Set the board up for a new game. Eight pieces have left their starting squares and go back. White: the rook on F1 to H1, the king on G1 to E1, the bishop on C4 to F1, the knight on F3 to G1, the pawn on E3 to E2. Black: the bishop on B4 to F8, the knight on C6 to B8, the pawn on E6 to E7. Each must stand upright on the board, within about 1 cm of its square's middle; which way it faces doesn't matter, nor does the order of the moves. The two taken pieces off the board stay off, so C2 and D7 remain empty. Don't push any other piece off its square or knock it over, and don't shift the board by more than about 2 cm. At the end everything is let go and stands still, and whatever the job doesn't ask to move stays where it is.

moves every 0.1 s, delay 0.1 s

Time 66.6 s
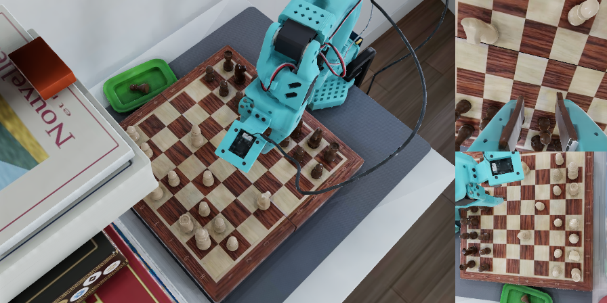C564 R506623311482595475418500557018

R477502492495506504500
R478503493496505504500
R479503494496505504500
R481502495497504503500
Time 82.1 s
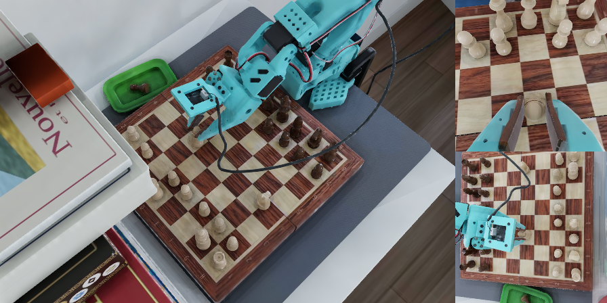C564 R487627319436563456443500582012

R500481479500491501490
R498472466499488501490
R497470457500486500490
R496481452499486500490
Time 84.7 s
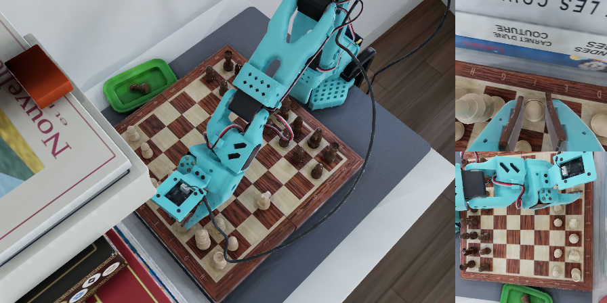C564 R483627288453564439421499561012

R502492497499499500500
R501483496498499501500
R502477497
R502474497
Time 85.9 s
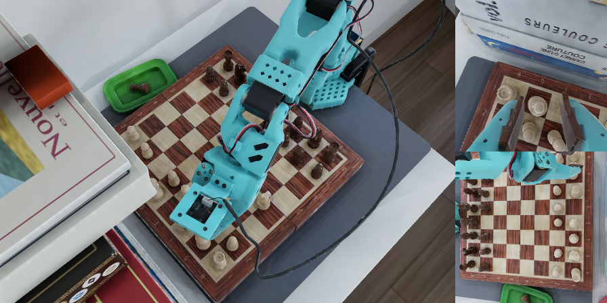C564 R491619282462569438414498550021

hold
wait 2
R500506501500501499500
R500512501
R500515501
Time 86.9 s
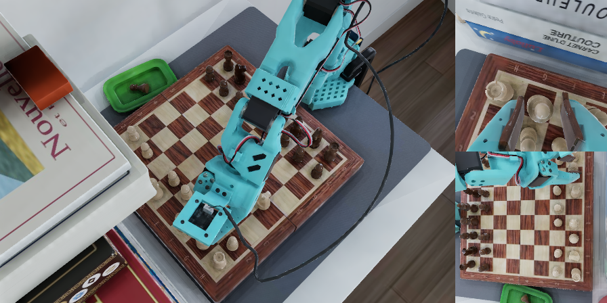C564 R491626282463570439414499551021

R500499500499501500479
R500499500499500500486
R500499499500500500486
R500499499500500500486
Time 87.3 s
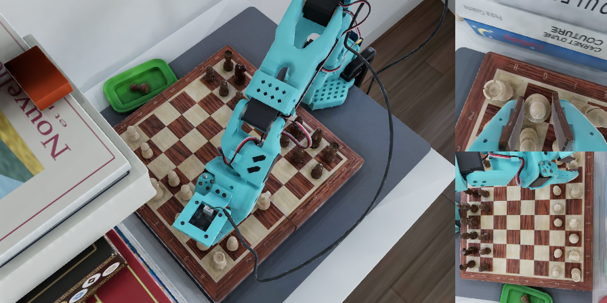C564 R491626282463570439414499551015

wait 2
R500487500499500500490
R499475499498501501490
R491463505497504501490
R485458512497508501490
R480466517497510501490
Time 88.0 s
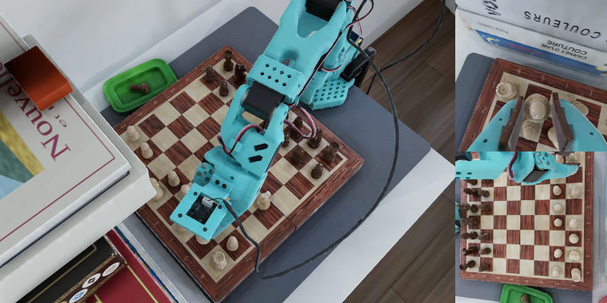C564 R490617283462570440414499552015

R477477522498512501490
R479492522498512501490
R480503521498511501490
R487521514500507499490
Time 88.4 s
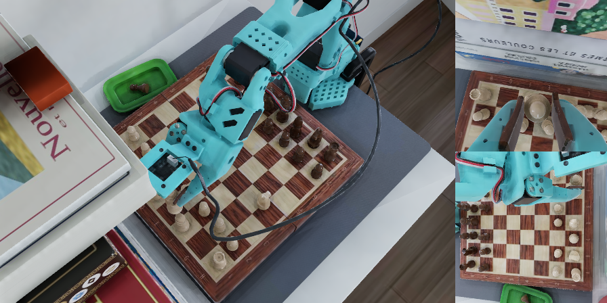C564 R482611290453569445423499564015

R494533507500504499490
R498531504
R499525504
R499511503
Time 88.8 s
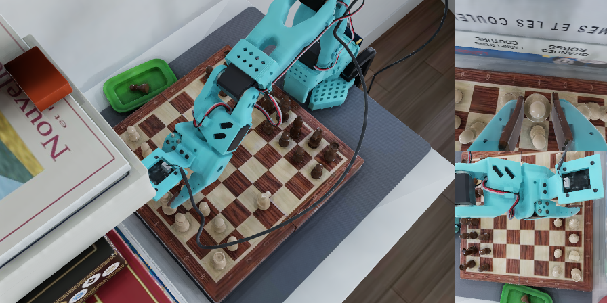C564 R480623293451568446426500567015

R499504503
R498499502
R498499502
R498499502
R498499502
R498500502
R498499502
R498499502
R498499501
R498499502
R498499502
R498499502
R498499502
R498499502
R497503503
R496506504
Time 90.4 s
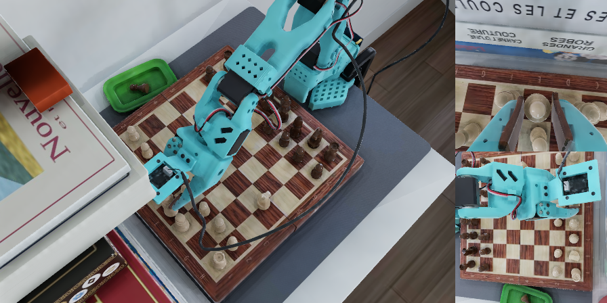C564 R480624293451569447426500567015

R499507502
R500505501
R500502500
hold
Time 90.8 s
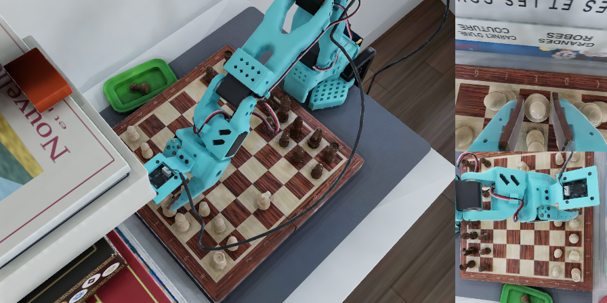C564 R479626293451569447427500568015

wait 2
R503500497500499500514
R506500494500497500500
R504489495
R501478498499499501494
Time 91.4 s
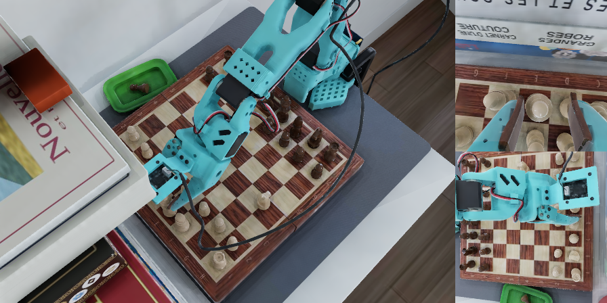C564 R479626294451570448427500568026

R502473497498499502491
R505474498498498502494
R518485499498495501500
R531494499498491502500
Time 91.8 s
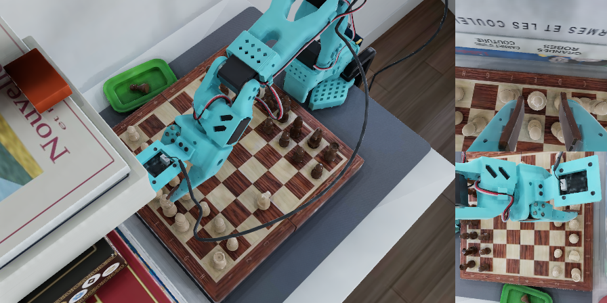C564 R482616294451567445425500566020

R542500500499487502500
R547499500498484502500
R547499501498483502500
R546500502498482501500
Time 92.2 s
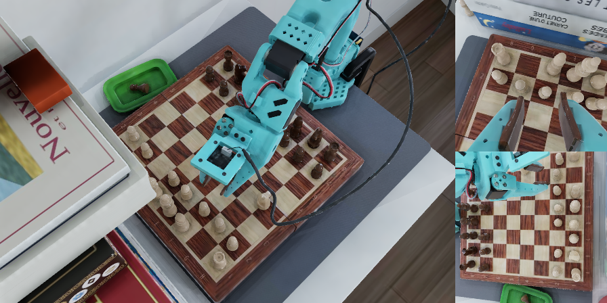C564 R500617294462565434413499549020

R535505501498485501500
R524509500498489501500
R512515500500494500500
R505518500
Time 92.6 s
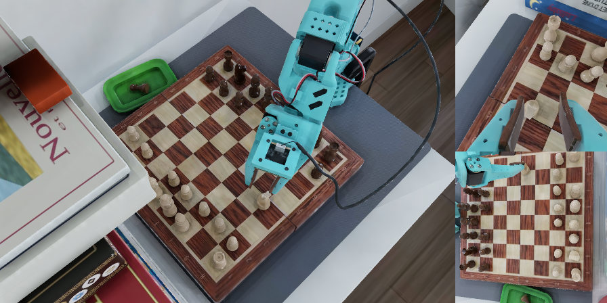C564 R509620295471564429407499537020

R503511500
R502505500
R502501499
R503501499
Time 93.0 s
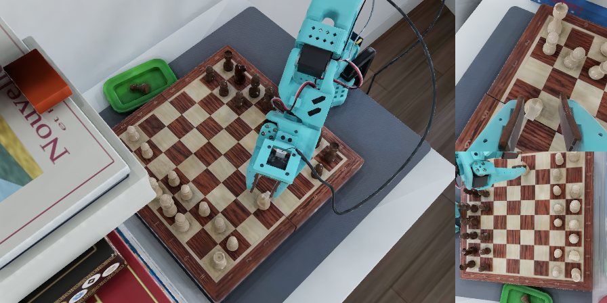C564 R510623295472564429407499536020

R503500499
R502501499
R502501499
R503500499
R503500499
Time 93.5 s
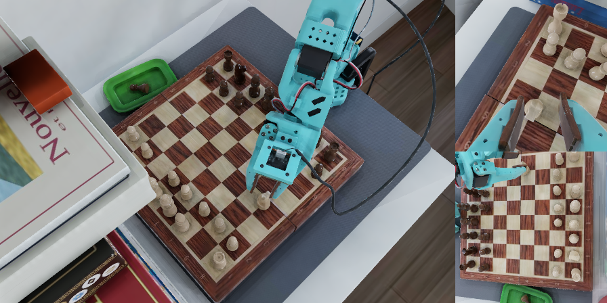C564 R510623295472564429407499536020

R502501500
R502501500
R502500500
R503500499
R504505499
R506510499501497499500
R505514500502497499500
R503514500
R503510500
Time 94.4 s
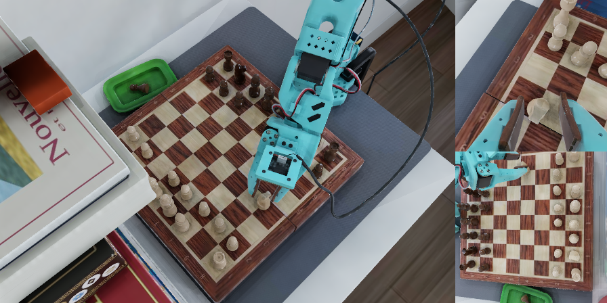C564 R510628295473564428406499535020

R503507500
R502503500500499500481
R501501500500499500481
R501500500500499500489
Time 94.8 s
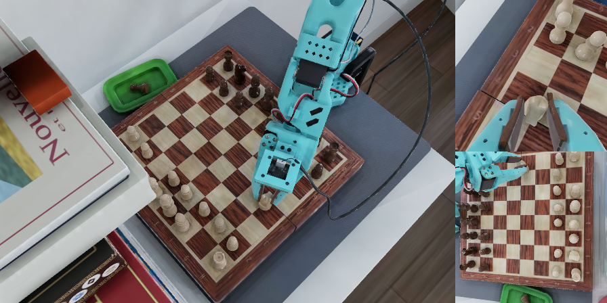C564 R510629295473565429406499535012

R502500500500499500489
R502500499500499500489
R502500500
R492490497500503500490
R482481493499507500490
R473473485498509500490
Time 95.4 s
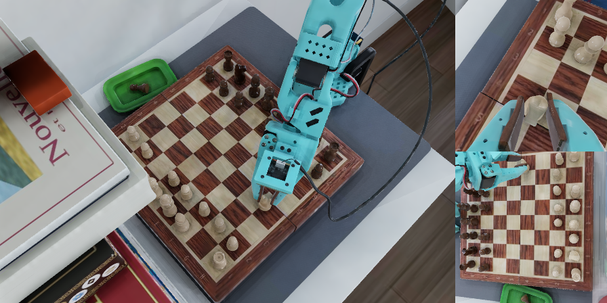C564 R509627294472565429407499536012

R467471483500511500490
R465481481499510500490
R464494480498509501490
R472508485499506500490
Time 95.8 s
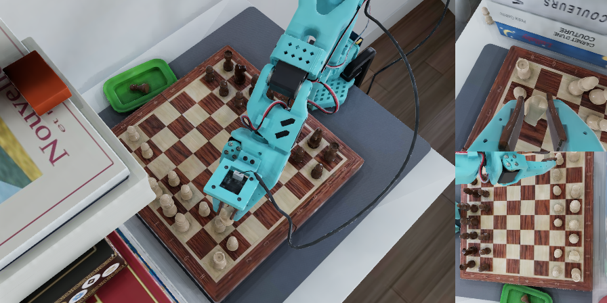C564 R496618286462564433412499548012

R481514489499504500490
R491520496
R497522501501501499490
R500519502
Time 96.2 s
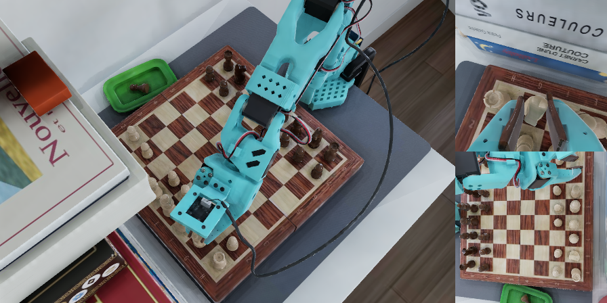C564 R490626282459563434415499552012

R500515502
R499506501
R500503502
hold
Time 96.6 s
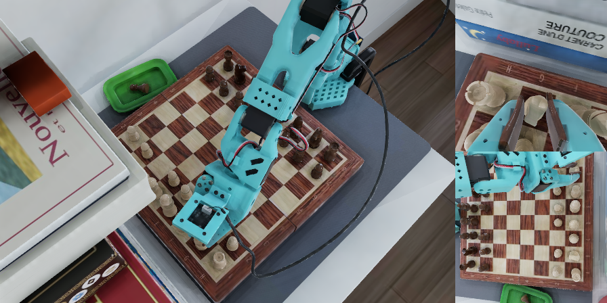C564 R490629282460564435415499552012

hold
R504500498500498500514
R509500494500496500506
R508491494499497501500
R503481496498499501500
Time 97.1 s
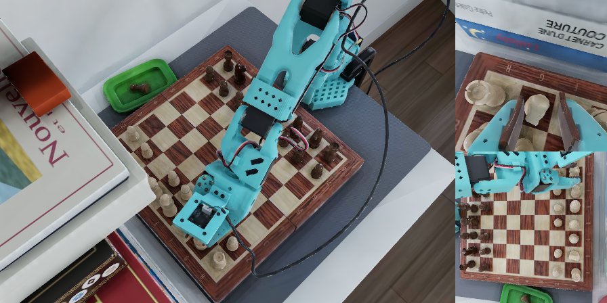C564 R490629282460565435415499552018

R504472498
R505466501499499501500
R509462517503501498500
R512461531506503496500
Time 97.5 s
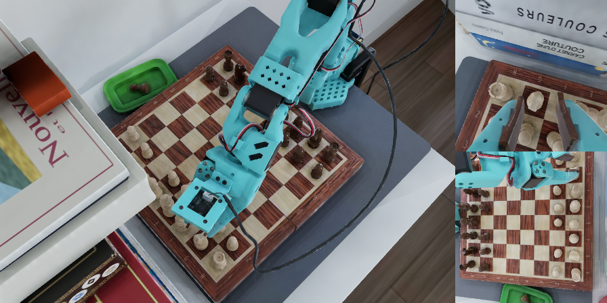C564 R492618286462569438415499552018

R517464536506502496507
R523468536507500495507
R518478529505500497508
R513486520503500498505
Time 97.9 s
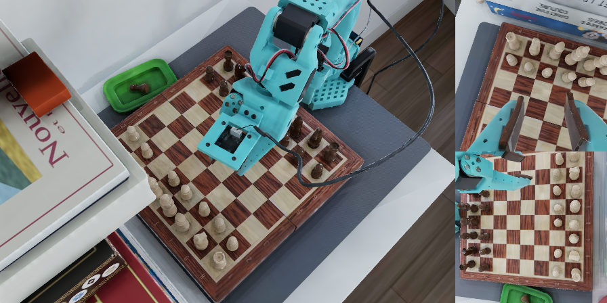C564 R500607298466577446415499553024

R507495511502501498500
R501497502
hold
R500498501
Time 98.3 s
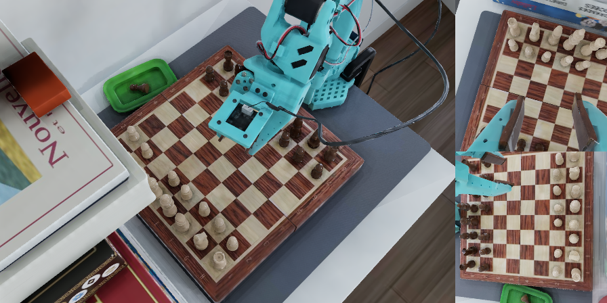C564 R502605302467579449415499553027

R500497501
R500497501
hold
hold
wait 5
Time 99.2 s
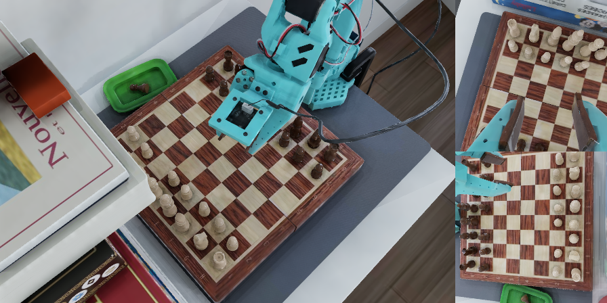C564 R502605302467579448415499553027

hold
hold
hold
hold
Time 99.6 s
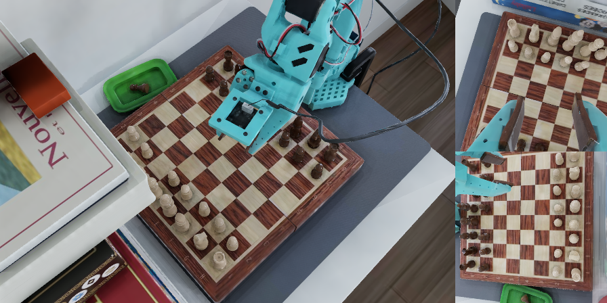C564 R502605302467579448415499553027

hold
hold
hold
hold
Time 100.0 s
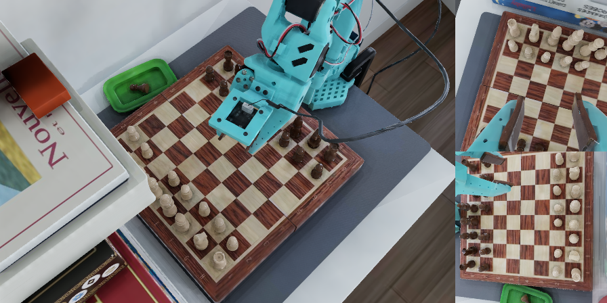C564 R502605302467579448415499553027

done
